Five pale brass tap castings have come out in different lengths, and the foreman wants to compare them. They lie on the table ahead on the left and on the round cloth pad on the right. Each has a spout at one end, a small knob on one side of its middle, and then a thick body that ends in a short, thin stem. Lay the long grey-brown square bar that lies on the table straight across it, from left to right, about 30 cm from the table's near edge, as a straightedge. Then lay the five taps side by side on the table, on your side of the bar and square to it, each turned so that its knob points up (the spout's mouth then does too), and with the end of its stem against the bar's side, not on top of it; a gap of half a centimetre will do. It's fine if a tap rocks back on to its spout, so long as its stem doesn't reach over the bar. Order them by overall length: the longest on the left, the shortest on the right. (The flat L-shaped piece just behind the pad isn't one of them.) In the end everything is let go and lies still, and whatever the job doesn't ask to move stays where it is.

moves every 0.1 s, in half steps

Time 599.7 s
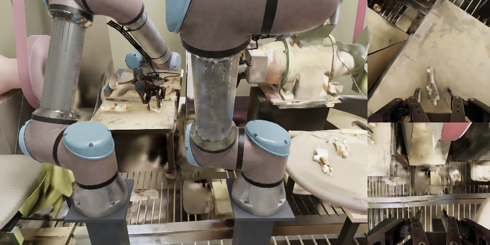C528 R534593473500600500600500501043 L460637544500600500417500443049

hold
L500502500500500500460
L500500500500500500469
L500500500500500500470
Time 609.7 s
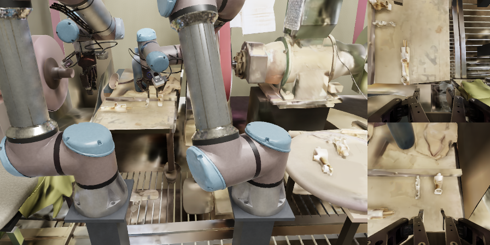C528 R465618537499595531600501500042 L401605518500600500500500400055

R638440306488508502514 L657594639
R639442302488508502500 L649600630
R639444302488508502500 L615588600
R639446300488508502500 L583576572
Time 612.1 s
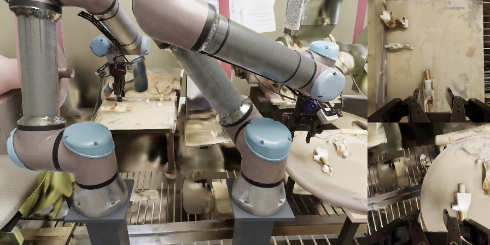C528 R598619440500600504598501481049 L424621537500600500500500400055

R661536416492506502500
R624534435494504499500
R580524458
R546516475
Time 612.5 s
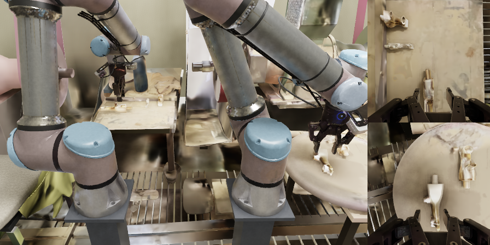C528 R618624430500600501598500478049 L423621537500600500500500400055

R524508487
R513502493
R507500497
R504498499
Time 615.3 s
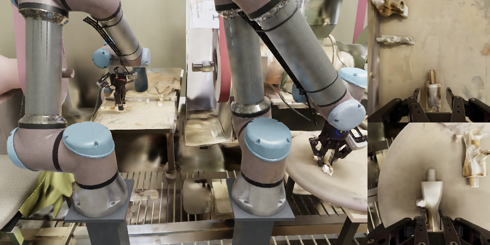C528 R619636429500600500598500478024 L423634539500600499502499400051

R500500500500500500475 L502500500
R500500500500500500476 L500500500500500500460
R500500500500500500476 L500500500500500500467
R500500500500500500476 L500500500500500500471
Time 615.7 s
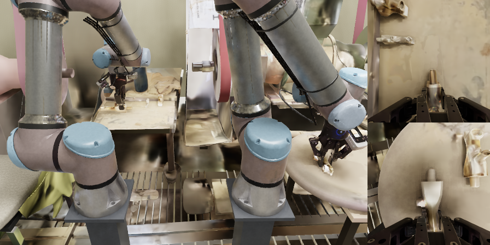C528 R619636429500600500598500478023 L423634539500600500502500400028

L500500500500500500471
R494480503 L495480505500494500471
R487458507 L492462510500488500490
R459420522500502502490 L476436523500460500490
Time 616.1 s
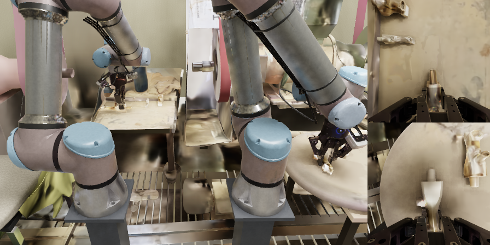C528 R619634429499600500598501478023 L423632539500600499504499400028

R434390537501502506490 L462414538502432500490
R395386557502502512490 L452428548502396500490
R363392571503502516490 L447446553500370500490
R333404585506502519490 L442466556500346500490
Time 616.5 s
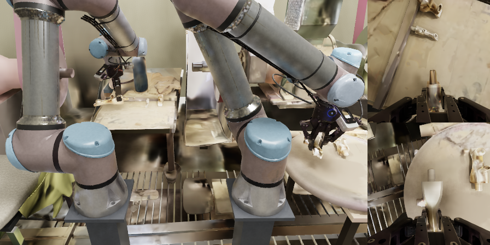C528 R608621435495600501597505477023 L418624545500600500541500409028

R313414595506502523490 L440484558500332500490
R300418602507502525490 L440494558500328500490
R292422605507502527490 L440498558500330500490
R288422606507502527490 L447516551500356500490
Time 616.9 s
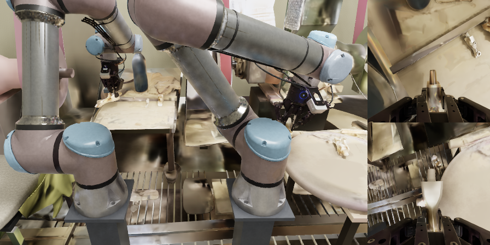C528 R585611448485599504596515477023 L411623551501600500590499457028

R286422604505502527490 L453532544500380500490
R289424602505502527490 L465548531500418500490
R295426600505502527490 L477558521500448500490
R299428598505502527490 L486550513500472500490
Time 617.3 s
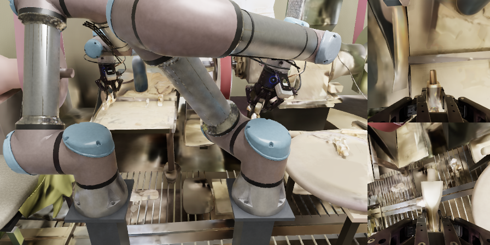C528 R563603459475597507594525476023 L407627555501600500600499493028

R299430598505502527490 L491540508500486500490
R329440584505502524490 L495526505500492500490
R357450570504502520490 L494514501
R403464547502502512490 L496508501
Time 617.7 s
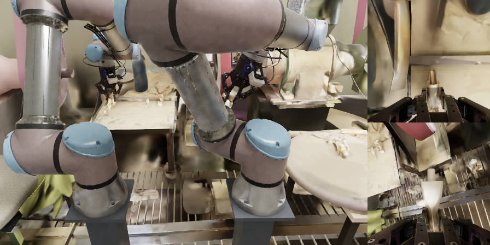C528 R539595471465593509590537476023 L406632556501600500600499499028

R440478528502502508490 L496504501
R468488514
R483494507
R493496505
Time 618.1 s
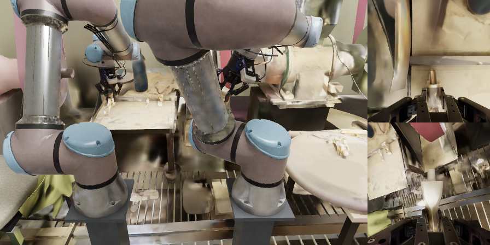C528 R534593473462592510589539476023 L406632556501600500600499500028

R496498503
hold
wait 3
R481502508500498502490 L501498504500502502490
R460506516501496506490 L500500508
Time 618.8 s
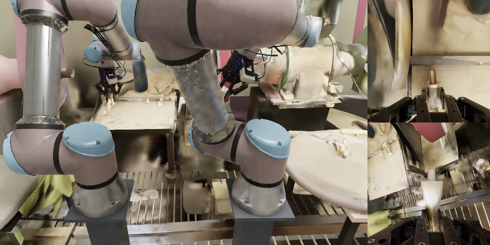C528 R532593474462592510589539476023 L406632556500600500600500500028

R409514534503494516490 L500502510
R363522551505492524490 L502504510498504500490
R317530568506490531490 L503506507
R285536578505490538490 L503508506
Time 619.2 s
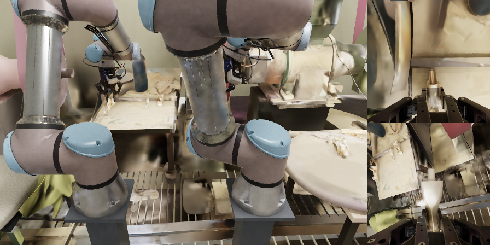C528 R522594479456589511587545479023 L405632557500600500600500499028

R269538581506488540490 L503508504
R261538583506488540490 L502506502
R261538581506488540490 L502504500500500500514
R261538579506488540490 L502500500500500500512
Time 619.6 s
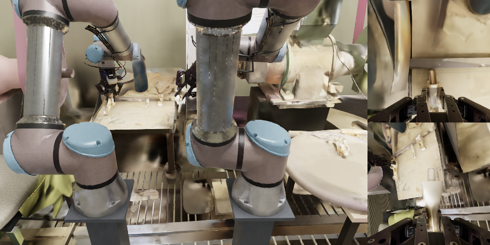C528 R491599491440579511578561485023 L405633558500600499600500499028

R257536581506486542490 L502498500500500500512
R251538584506486542490 L502498500500500500512
R257538581506486542490 L502486500500500500512
R265538580506486540490 L502472500
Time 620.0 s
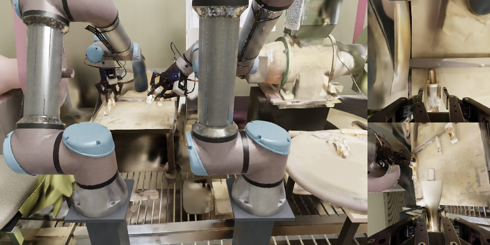C528 R465603501428569510568572490023 L406633558500600499600500498040

R303532564504488534490 L507438493499500496500
R341528551503490528490 L511406486501500494500
R392520531501494518490 L541384449502502477513
R434514519500496512490 L567370414501504461513
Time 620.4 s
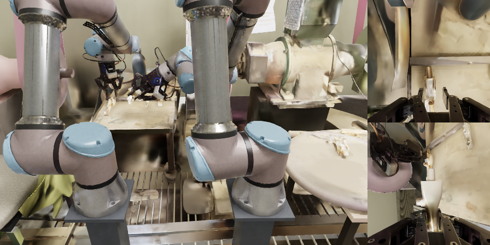C528 R442607509419558507558581495023 L408624556504600499600496498040

R465508509501498506490 L593368378500506447513
R482504503 L609372355500506435513
R492502502 L618374343501508431507
L622376338501508429500
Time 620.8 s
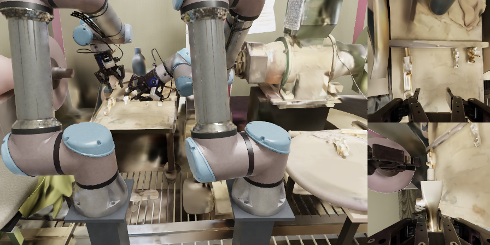C528 R438607510418556507556583495023 L420608540528596499596472495053

L607392359500506437500
L591410379500506447500
L561438417501502463500
L537460448500502478500
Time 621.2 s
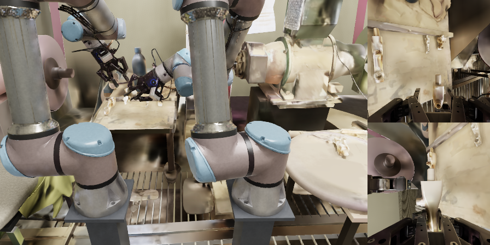C528 R438607510418556507556583495023 L432597525549587498587451493053

L519478472500500488500
L507488484501500494500
L502494491
L501498496
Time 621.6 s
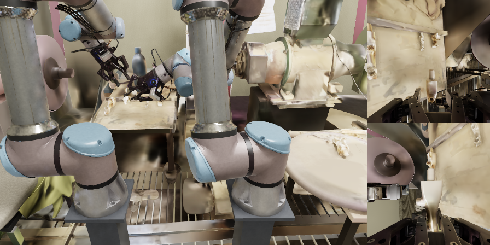C528 R438607510418556507556583495023 L434595522553585498585447493053

hold
hold
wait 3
L506514501
L514528499
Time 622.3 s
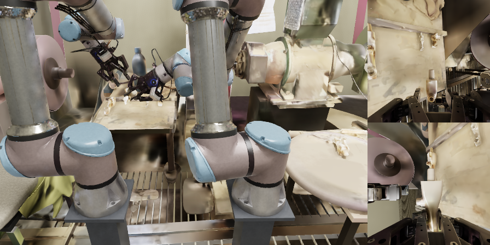C528 R438607510418556507556583495023 L434595522553585498585447493053

L528550499502502500500
L540570496
L540568498
L538562497
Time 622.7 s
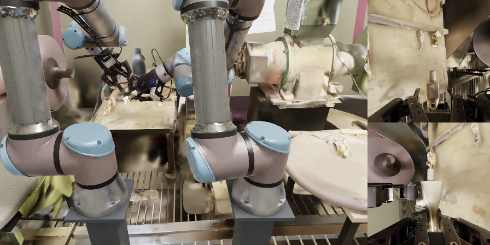C528 R438607510418556507556583495023 L438602522553585499585447492053

L528544499
L520530498
L512518500500500500460
L508510498500500500460
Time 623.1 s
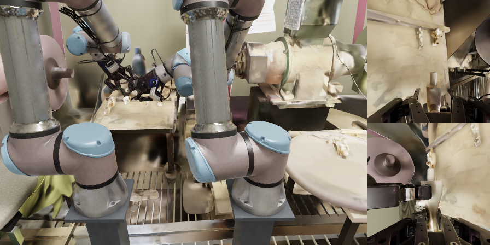C528 R438607510418556507556583495023 L440606522553585499584447491053

L504506499500500500460
L502502500
L502502500500500498460
L500500500500500498469
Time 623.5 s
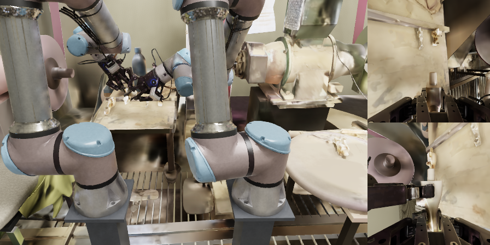C528 R438607510418557507556583495023 L440606522553585499584447491029

L500500500500500500471
L500500498500500500471
L500500498500500500471
hold
R500498498500500500520
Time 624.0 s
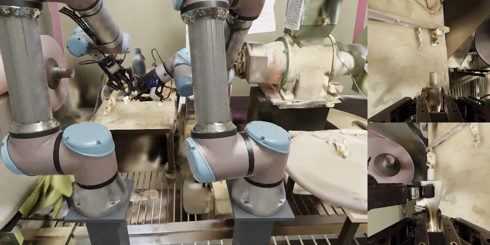C528 R438607510418557507556582495023 L441606522553585499584447491029

R500498500500500500520
R502498500500500500520
R502498500500500500520
R514490497500500500519
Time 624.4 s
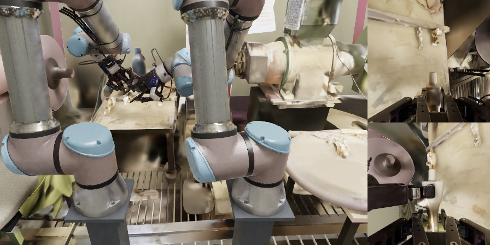C528 R438607510418557507556582495041 L441607522553585499584447491028

R526482497
R557466491496502501500
R583452488494504499500
R615454472481514496500 L491504516499500506490
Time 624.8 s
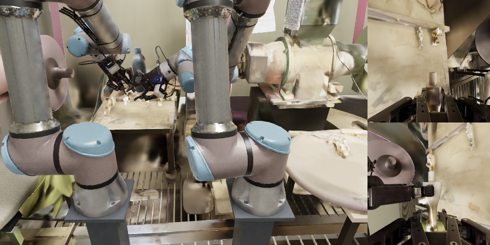C528 R443604509418557507556582495043 L441607522553585499584447492028

R638460457468522492500 L483510530500498512490
R666476433448538485513 L461530575500496533490
R689490415433550482513 L442550611499492549490
R705502402422560478513 L426566643498490565490
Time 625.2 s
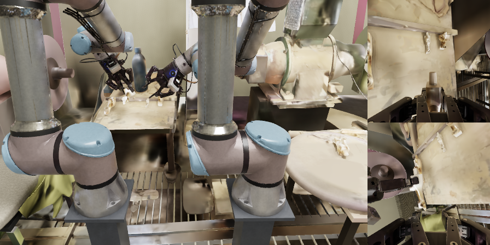C528 R463599503422562507558576472047 L436610529543590499590457493028

R713508392416568477513 L415574663498488574490
R717512389414574476505 L416578665500486573490
R719514387414578476500 L416582659499488571490
R716518395420580475500 L435584629500490555490
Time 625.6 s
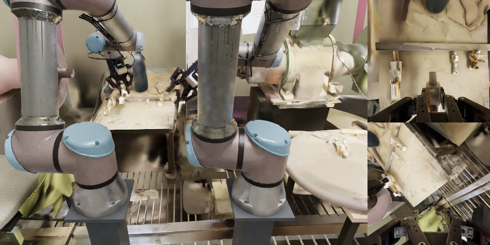C528 R490600491431572506550554432056 L426619548515599500599485498028

R714522406424580476500 L450586599500492541490
R718526415428584475500 L467580563499496527490
R721528423430586475500 L481572538501498514490
R728530428430590473500 L490556522500498508490
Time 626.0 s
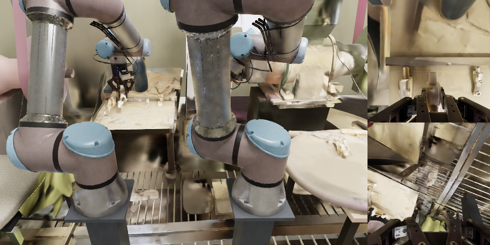C528 R517603481441581505525524406056 L421628557501600500600499500028

R731530429430592473500 L496540511
R733532431434594472500 L499526506
R735530432437596471500 L501514504
R732528435444596472500 L500508502
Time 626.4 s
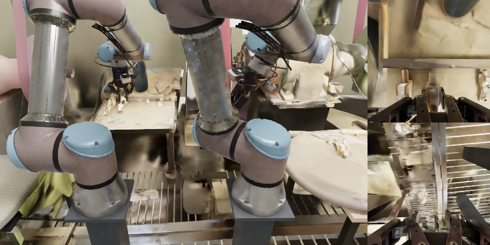C528 R545607473453588502488496401056 L421632558500600500600500501028

R726528436450596471500 L500506502
R728528436452598471500
R730528435453600468500
R734530435455602468500
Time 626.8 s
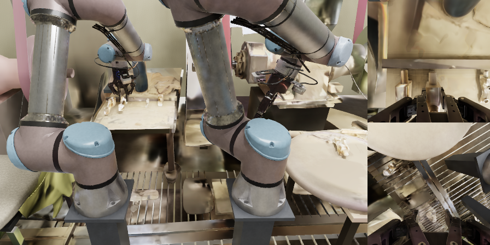C528 R572611466465594500448481417056 L421633558500600500600500501028

R736530434457604468500
R738530434463608466500
R740530436467608466500
R734530437473608464500
